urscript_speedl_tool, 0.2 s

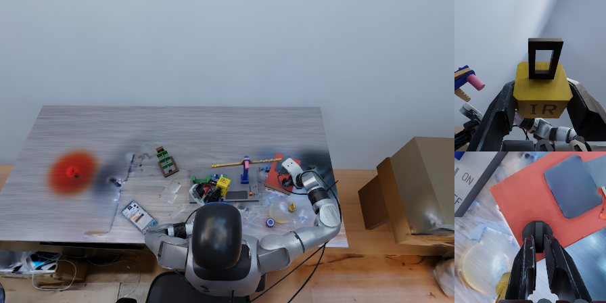R 233 981 414, -29 90 32, 78 3 63, 9. L -31 813 328, 45 -80 39, -30 -54 -78, 46. Camera 1049, -2 87 50, 100 2 0

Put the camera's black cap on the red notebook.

speedl(in_tool([0.000, 0.000, 0.000, 0.00, 0.00, 0.00]), a=5) # right
rq_move(255) # right
speedl(in_tool([0.000, 0.000, 0.000, 0.00, 0.00, 0.00]), a=5) # left
rq_move(250) # left
